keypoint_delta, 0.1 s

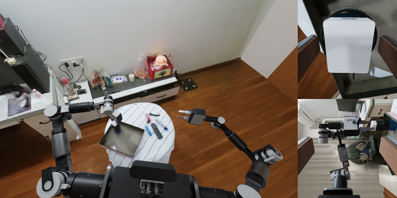R 249 883 563, -99 -1 16, -1 100 0, 61. L -240 1022 571, 0 100 -1, 82 0 -57, 55. Camera 1165, 2 78 62, 100 -3 0

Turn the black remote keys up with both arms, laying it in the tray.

R500500500500496500500505500 L500496500496501502503501497
